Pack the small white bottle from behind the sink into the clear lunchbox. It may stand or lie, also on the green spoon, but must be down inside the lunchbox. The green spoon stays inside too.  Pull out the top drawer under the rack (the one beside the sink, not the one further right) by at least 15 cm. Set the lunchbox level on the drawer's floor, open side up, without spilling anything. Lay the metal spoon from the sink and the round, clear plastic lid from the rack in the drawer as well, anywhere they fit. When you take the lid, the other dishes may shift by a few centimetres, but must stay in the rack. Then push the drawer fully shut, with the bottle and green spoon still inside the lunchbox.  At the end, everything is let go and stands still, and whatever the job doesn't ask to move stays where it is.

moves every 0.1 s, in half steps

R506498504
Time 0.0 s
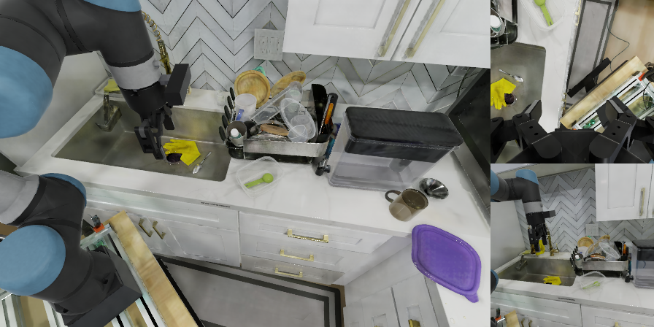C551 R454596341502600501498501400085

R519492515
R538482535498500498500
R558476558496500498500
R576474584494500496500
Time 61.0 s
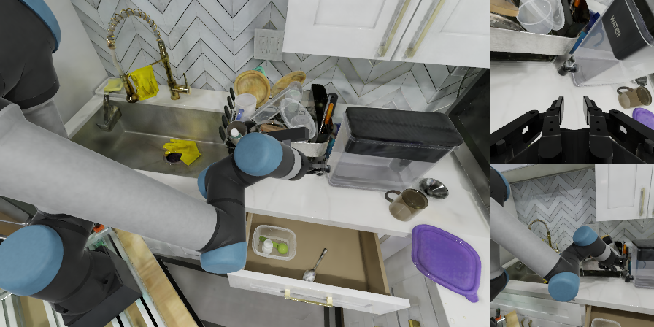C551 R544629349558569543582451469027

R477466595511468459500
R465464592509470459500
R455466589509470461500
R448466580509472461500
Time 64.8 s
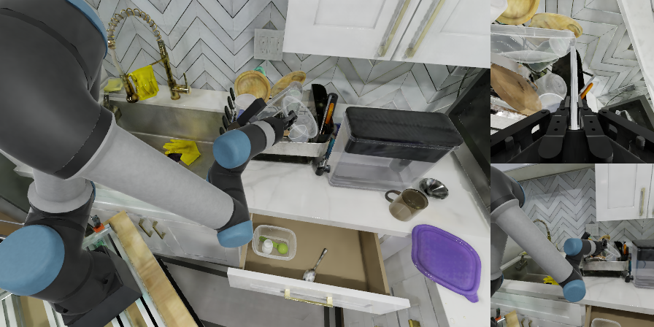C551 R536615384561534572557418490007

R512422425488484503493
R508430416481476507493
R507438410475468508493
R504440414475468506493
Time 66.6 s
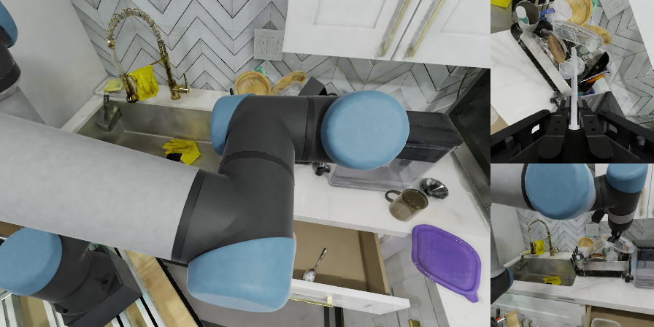C551 R542591341518568571557434549007

R620696338455492487493
R594656371465492489493
R592688338459490489493
R584716312454484493493
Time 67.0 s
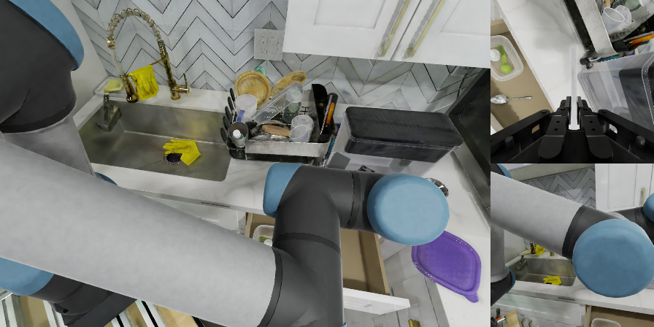C551 R556617320520580556551442564007

R570690335460488495493
R542654363466488499493
R525606406476492498493
R520588423482492501493
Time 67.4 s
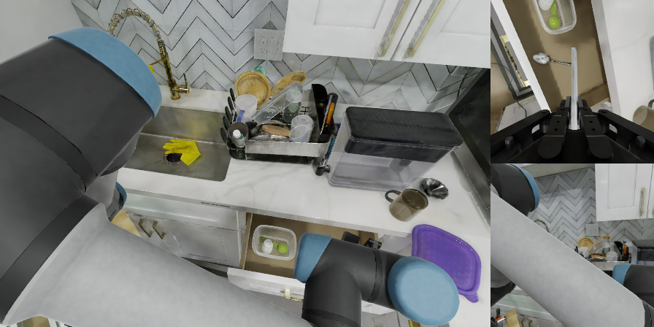C551 R568653289518592535543460581007

R505522480
hold
hold
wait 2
R513522513504498496493
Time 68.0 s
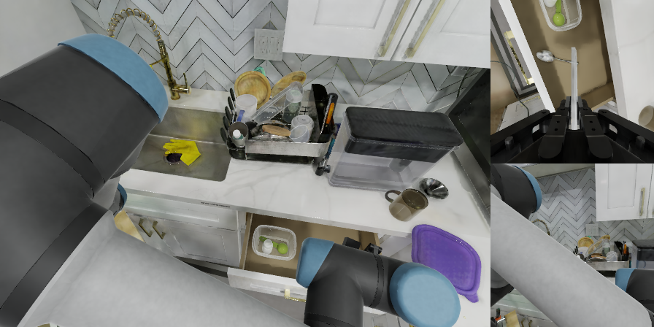C551 R568654288518592535543461581007

R540572551519494491493
R569638603535486485493
R573684646550482480493
R552694660554480478493
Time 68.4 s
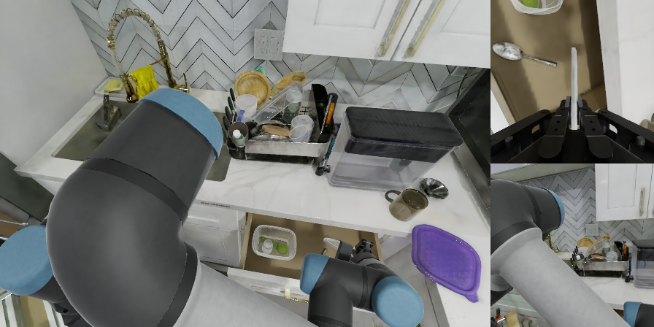C551 R579679306523580556532439573007

R521670644548482479493
R503614600533486486493
R496552550515494493493
R499512516
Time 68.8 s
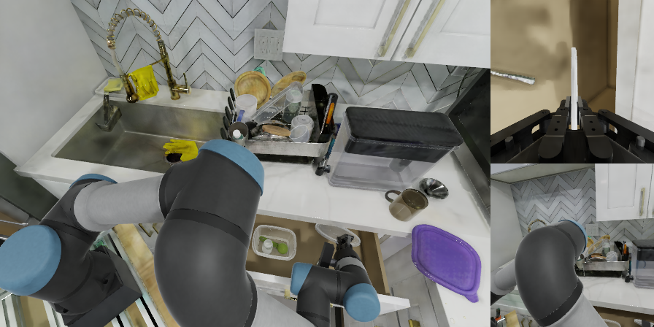C551 R581698322525566571522425562007

R500500506
R498500506
R498500506
R498500506
R500500506
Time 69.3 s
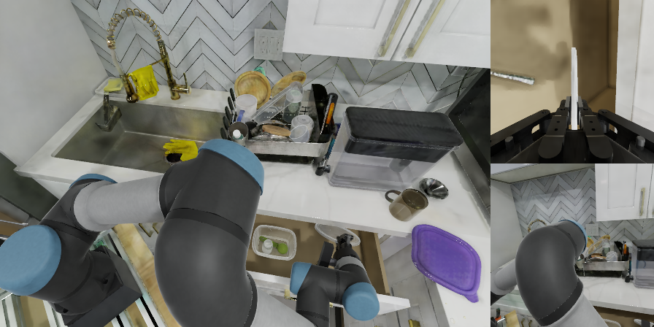C551 R581698322525566571521425562007

hold
hold
hold
hold
R500498500500500500529
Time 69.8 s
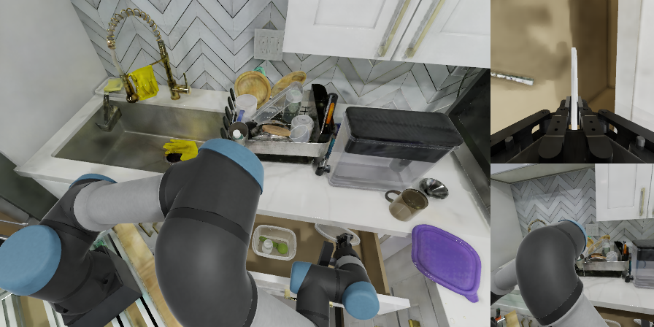C551 R581698322525566571521425562007

R500498500500500500529
R500498500500500500529
R500498500500500500517
hold
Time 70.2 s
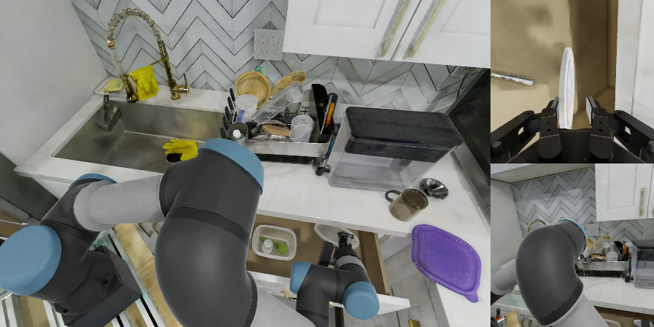C551 R581698322524566571521425562036

hold
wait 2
R498508498496500502500
R495532490481500509500
R490558477463498515500
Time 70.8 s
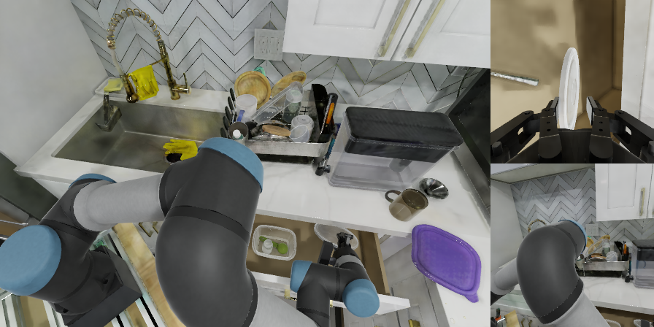C551 R580701321522571567524430567036

R487574465449498518500
R487570455445500518500
R489556455451500514500
R492536467467500510500
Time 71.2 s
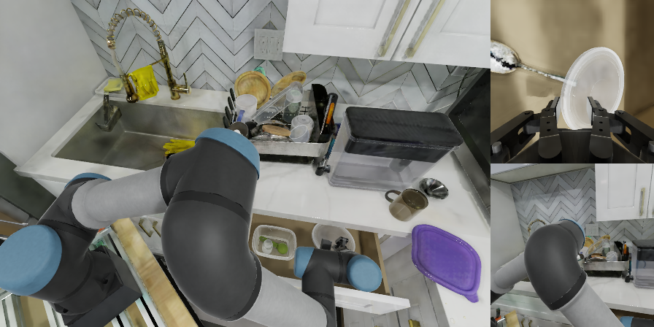C551 R578712314514590541529457586036

R495518486486500505500
R498508496
R500506498
R500506498
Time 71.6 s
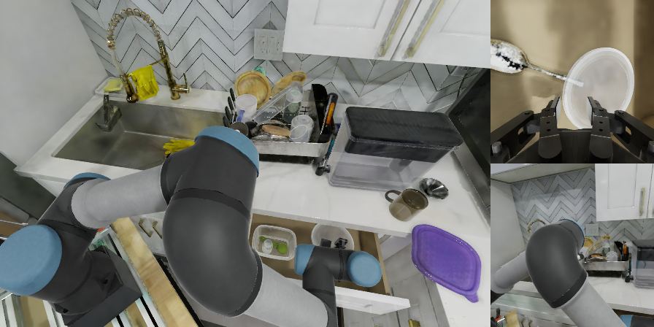C551 R577713313513592537530461587036

R500506498
R500504498
hold
hold
R497482492498500500464
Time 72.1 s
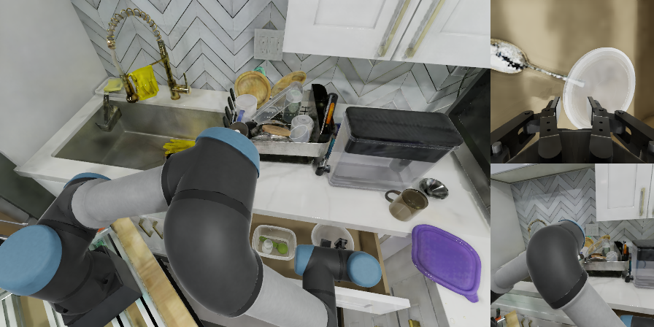C551 R577713313512592537530461587035

R495462484496498498464
R490430471492498497466
R489410461490498495482
R485394455490498495500
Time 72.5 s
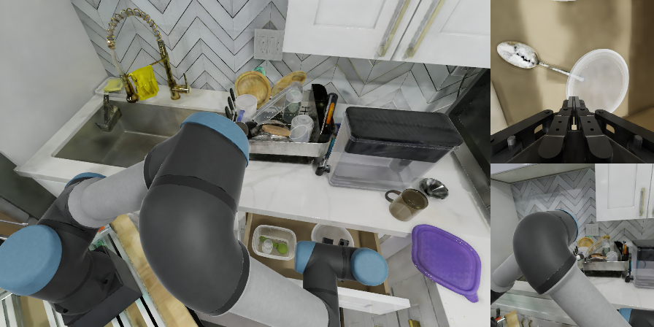C551 R576702308513593533528464589001

R484390451490498495500
R472394444488498495500
R462398439484496495500
R449410432484496493499
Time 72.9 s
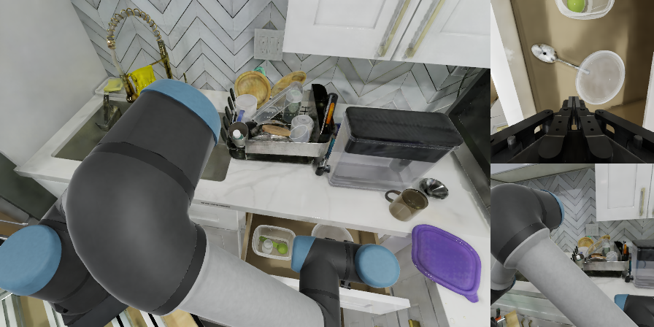C551 R570684298516595526525471592001

R443416430482496493499
R435426427482496493499
R435426427482496493499
R437430429482496493499
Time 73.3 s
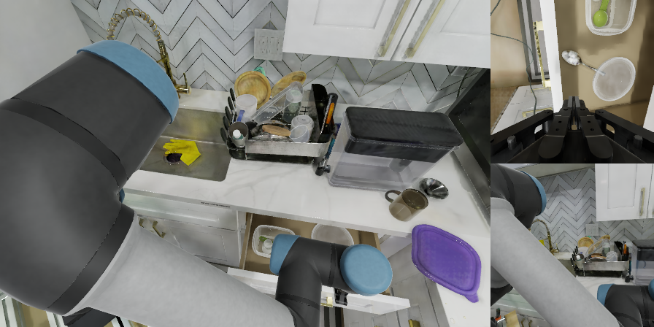C551 R559671286519597516521480596001

R439430431482496493499
R450442444486496495499
R459454455490498495499
R480474474494500498499
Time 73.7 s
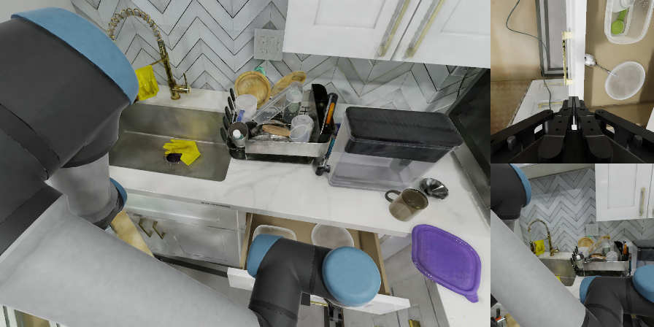C551 R551662276522597509519487597001

R489486487
R498496498
R498496500
R498496500
R498496500
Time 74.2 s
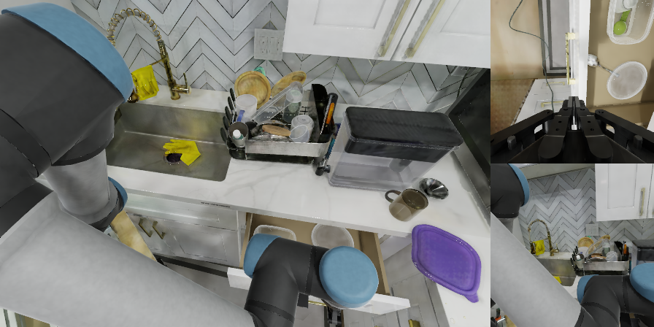C551 R550661275522597508519488597001

hold
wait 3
R502536496
R504616494502500498499
R498688496
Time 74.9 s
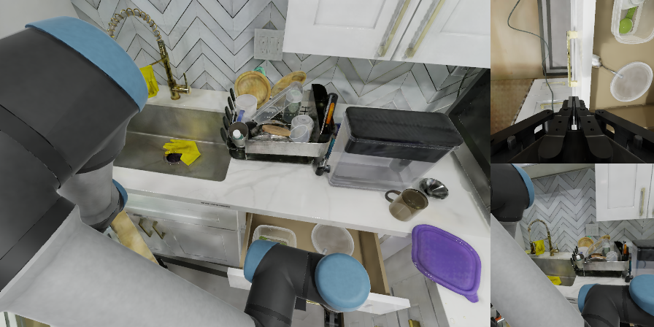C551 R551672275523597508519488597001

R490676499504500500499
R490598501
R494530502
R498506502
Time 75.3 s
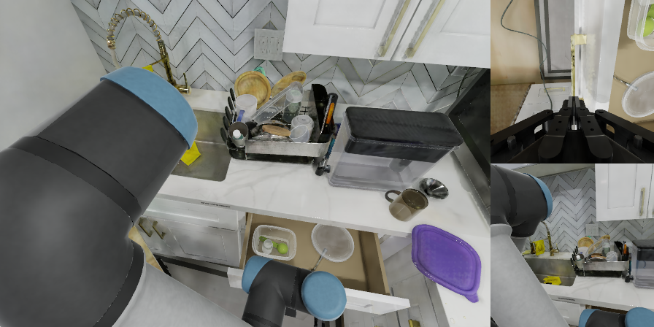C551 R550689275523597509519487597001

R498504502
R500504502
R500504502
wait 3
R500502504
R501500508
R503500510
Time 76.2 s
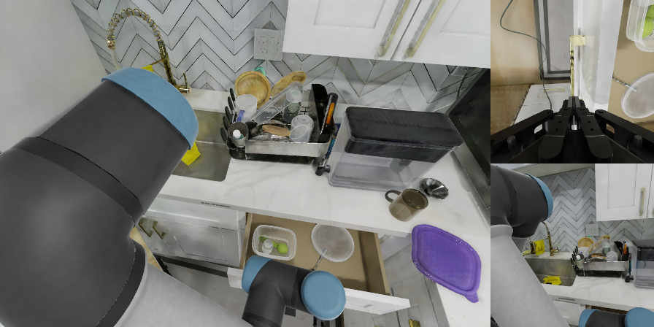C551 R550689276523597509519486597001

R503500512
R503500512
R503500512
R503500514
